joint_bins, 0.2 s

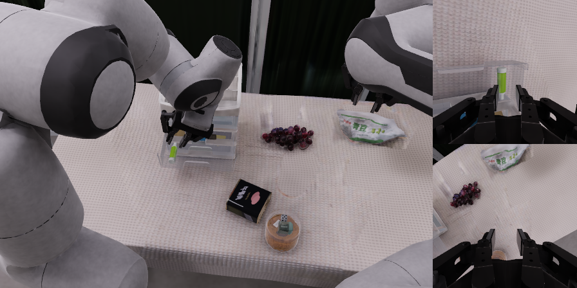R joints 31 -39 -24 -145 -24 114 5, 395 -252 357, 15 -9 -99, -50 -87 0, 32. L joints -17 1 -2 -143 28 131 93, 421 170 145, -2 39 -92, -3 92 39, 26. Camera -197 3 910, 62 6 -78, 10 -99 0

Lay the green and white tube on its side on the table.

128 128 128 128 128 128 128 96 129 128 128 128 128 129 129 77
